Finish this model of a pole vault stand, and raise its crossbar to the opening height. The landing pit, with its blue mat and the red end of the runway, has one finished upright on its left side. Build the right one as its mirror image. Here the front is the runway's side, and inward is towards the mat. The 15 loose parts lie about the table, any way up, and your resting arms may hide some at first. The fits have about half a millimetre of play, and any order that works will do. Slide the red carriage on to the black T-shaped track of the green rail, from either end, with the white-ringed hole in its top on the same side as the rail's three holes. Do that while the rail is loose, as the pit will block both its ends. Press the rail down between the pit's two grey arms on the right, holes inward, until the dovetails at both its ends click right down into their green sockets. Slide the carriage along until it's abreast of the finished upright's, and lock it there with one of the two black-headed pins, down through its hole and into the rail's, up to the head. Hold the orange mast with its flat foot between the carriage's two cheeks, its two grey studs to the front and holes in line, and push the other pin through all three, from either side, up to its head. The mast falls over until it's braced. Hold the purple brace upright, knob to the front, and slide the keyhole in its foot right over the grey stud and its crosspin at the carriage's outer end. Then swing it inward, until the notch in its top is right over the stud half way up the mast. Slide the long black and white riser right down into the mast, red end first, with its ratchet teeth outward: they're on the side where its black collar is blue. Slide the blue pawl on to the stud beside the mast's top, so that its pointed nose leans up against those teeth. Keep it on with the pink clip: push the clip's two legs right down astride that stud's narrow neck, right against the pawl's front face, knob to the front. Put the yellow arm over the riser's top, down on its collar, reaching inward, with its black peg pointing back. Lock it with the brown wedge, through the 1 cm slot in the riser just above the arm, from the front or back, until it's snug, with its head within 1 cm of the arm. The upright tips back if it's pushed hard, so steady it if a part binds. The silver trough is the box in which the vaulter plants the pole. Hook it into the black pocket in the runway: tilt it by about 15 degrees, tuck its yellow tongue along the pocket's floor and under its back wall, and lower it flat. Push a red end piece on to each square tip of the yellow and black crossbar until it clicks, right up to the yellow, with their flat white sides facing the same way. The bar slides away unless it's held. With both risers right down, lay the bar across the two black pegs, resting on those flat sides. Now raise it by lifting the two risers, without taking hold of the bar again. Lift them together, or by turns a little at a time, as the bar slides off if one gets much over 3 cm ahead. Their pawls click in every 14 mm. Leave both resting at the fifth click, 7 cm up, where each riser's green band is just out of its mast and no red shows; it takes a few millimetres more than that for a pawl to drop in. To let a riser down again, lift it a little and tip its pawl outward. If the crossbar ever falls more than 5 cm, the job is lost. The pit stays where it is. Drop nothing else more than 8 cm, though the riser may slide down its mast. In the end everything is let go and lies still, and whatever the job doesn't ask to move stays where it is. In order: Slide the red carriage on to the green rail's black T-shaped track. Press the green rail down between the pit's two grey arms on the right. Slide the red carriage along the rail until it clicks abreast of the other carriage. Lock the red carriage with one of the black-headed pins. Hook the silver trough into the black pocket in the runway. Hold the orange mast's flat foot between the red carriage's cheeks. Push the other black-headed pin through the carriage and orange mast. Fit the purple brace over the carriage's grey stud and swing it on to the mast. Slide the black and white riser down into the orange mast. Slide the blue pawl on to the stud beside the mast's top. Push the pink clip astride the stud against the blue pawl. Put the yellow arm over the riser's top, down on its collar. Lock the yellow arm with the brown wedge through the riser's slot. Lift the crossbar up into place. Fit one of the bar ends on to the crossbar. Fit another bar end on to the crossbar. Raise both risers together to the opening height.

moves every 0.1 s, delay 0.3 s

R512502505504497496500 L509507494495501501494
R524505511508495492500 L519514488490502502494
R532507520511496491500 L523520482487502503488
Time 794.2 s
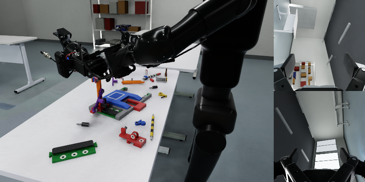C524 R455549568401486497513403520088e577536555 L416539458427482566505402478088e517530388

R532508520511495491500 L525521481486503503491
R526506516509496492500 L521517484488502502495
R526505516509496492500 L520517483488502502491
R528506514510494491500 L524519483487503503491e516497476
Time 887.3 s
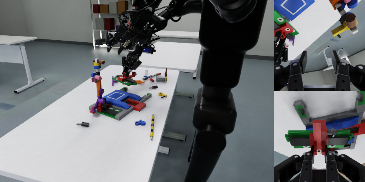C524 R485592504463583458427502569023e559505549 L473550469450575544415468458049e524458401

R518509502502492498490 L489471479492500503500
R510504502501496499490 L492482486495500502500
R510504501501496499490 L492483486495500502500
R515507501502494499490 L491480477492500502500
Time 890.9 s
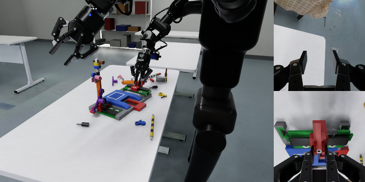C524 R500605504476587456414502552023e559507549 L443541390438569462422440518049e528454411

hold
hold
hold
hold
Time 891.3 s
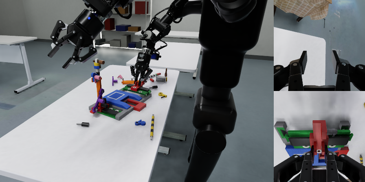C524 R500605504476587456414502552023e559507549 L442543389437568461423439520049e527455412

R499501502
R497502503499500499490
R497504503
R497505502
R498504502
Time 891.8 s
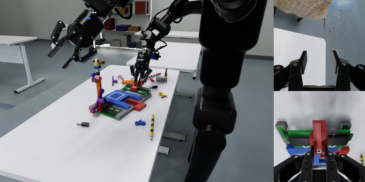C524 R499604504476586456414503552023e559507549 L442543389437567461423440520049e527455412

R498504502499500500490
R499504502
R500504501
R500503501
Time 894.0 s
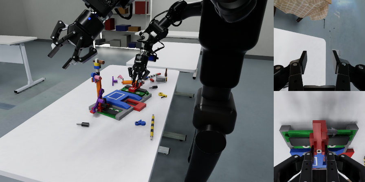C524 R497608506476586455415504552023e558511547 L442543389437567461423440520049e527455412

hold
hold
R499501499
R500501500
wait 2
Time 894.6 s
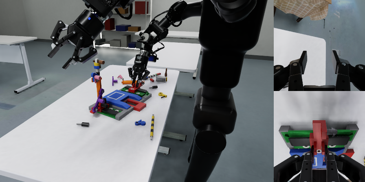C524 R497608506476586455415504552023e558511547 L442543389437567461423440520049e527455412

hold
hold
R500501500
R500502500
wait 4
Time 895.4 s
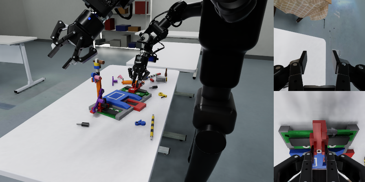C524 R497608506476586455415504552023e558512546 L442543389437567461423440520049e527455412

hold
R500502500
hold
hold
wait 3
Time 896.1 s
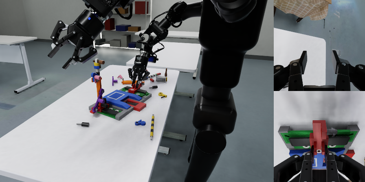C524 R497609506476586455414504552023e558512546 L442543389437567461423440520049e527455412

R500500500
hold
R500501500
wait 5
R499500499
R499500499
R500501499
R500500500
hold
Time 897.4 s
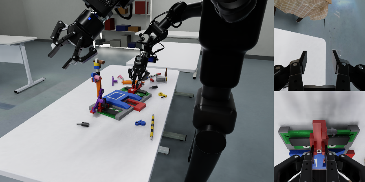C524 R497609506476586455414504552023e558513546 L442543389437567461423440520049e527455412

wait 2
R499502500
R500504500
R500505499
R500505499
R500505499
R501505500
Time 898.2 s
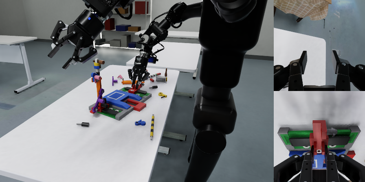C524 R496610506476586455415504552023e558513546 L442543389437567461423440520049e527455412

R501503500
R501502499
hold
hold
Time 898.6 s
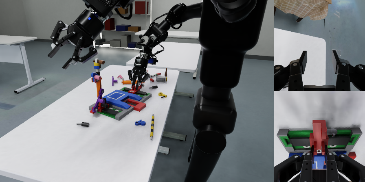C524 R497612506476586455415504552023e558515545 L442543389437567461423440520049e527455412

R500502500
R500503500
hold
hold
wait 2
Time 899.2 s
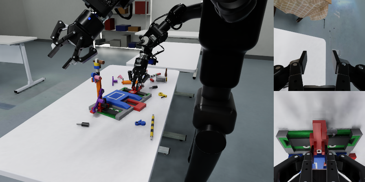C524 R497613506476586455415504552023e558515545 L442543389437567461423440520049e527455412

R500501500
R500503500
R500503500
R501502500
R500500500
hold
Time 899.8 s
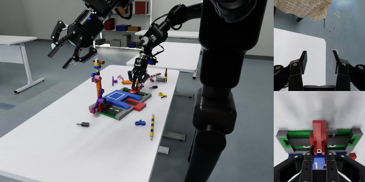C524 R496613506476586454414504552023e557515545 L442543389437567461423440520049e527455412

hold
hold
R500500500
R499499499
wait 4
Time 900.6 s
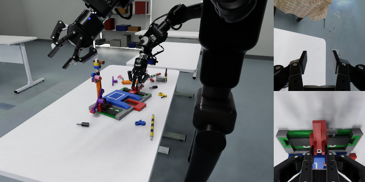C524 R496613506477586455414504552023e557515544 L442543389437567461423440520049e527455412

R499499499499500501514
R499498499499500501508
hold
hold
R498499502501500502500
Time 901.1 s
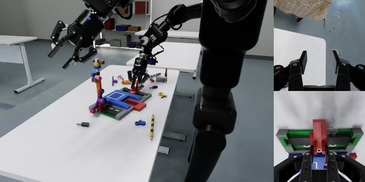C524 R496612505476586454414503551032e557515545 L442543389437567461423440520049e527455412

R496499503503500505500
R496499503504500506500
R497499503503500505500
R496499505502499503500
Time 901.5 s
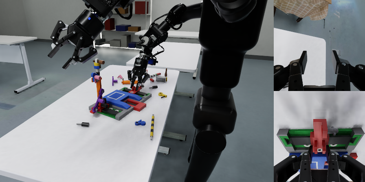C524 R495612506473586456415499552031e558515545 L442543389437567461423440520049e527455412

R495500506
R495500505
R496501502
R495501503
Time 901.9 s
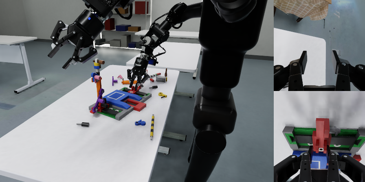C524 R493612508469586459415494552031e558514546 L442543389437567461423440520049e527455412

R496501503501500501500
R496502503
R496502503
R497501503
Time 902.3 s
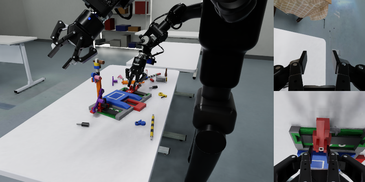C524 R491611509468586459415493552031e557515545 L442543389437567461423440520049e527455412

R497501502
R496501503
R496502503
R499502501
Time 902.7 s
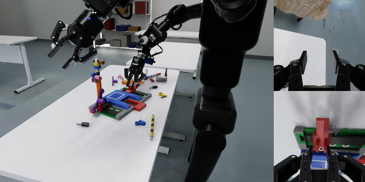C524 R489611510468586459415493552031e557516544 L442543389437567461423440520049e527455412

R501502500
R501502500
R501502500
R501501500
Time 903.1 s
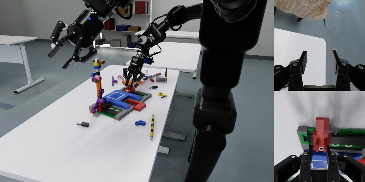C524 R488611511468585459415493552031e557517543 L442543389437567461423440520049e527455412

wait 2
R506489504 L493505509497505499500
R511478509 L487509518494511498500
R508472521501503501500 L488512520494513498493
R506471527501506502500 L491513516494511498493
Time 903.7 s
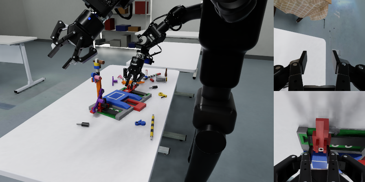C524 R490611510469586459414493551031e558514545 L441543390436567462423440523049e526456413

R505473527501506501500 L492512514494510498500
R504475529501507500500 L493511514495510498495
R504476531501509501500 L494512514495510499500
R504477533501510501500 L494513514495510499500
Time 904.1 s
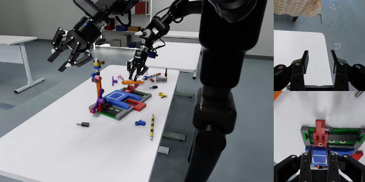C524 R493601518466586462417492555031e562505553 L437548396432566467427446542043e523460417

R503484523501506500500 L497509510497506499500
R502485523501506501500 L497509509497506499500
R505484527501508500500 L496512511495509499500
R506481535502510500500 L497515512495510498500
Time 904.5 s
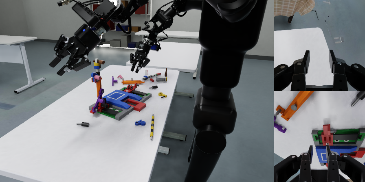C524 R495593529462586467423491564031e568497559 L435553401430565471432450553039e521464420

R503486523501507501500 L498509508497507499500
R503487524501507501500 L499509508496506499500
R505486529501509500500 L500514510495509498500
R505483535501511501500 L500517512495510498500e493510498
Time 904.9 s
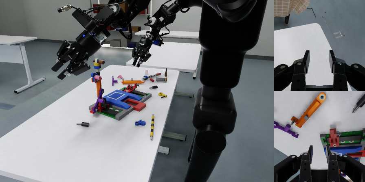C524 R497587539459587472430490571031e574493563 L434557405427564476438455564039e519467422

R504488523501507501500 L500511506497506499500e495506495
R505490524501507500500 L501512506497505499500
R506489530501509500500 L501514508495508499500
R506487537501510501500 L502518510495510499500
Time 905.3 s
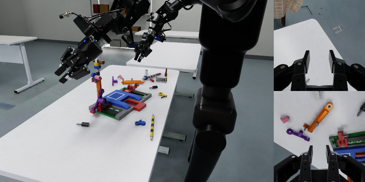C524 R500582550456587478439489579031e579490566 L434563409426565480445461574039e518470424

R503490525501507501500 L501512506497507499500e495507497
R504492525501508500500 L504514505496506499500e495507495
R506491531501510500500 L504517506496508499500
R507490538502511501500 L507522508495509498500
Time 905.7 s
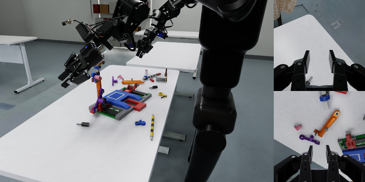C524 R502579561454587484448488585031e584488568 L434568413425565485454466582039e516474425

R504493525501507501500 L505514505496506498500
R505495525501507500500 L505514506496506498500
R507496532501510500500 L506518507496509499500
R508495539501512500500 L508522508495510499500e494515497
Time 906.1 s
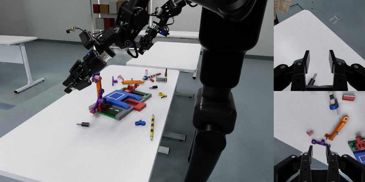C524 R504576572453588491458486590031e588487569 L436575415425565489463472589039e514478425

R506497526501508500500 L506516503496506499500e495509494
R506500524501507500500 L507518504496506498500
R507501531501509500500 L509523506494509498500
R508502533501510500500 L511524508495510498500
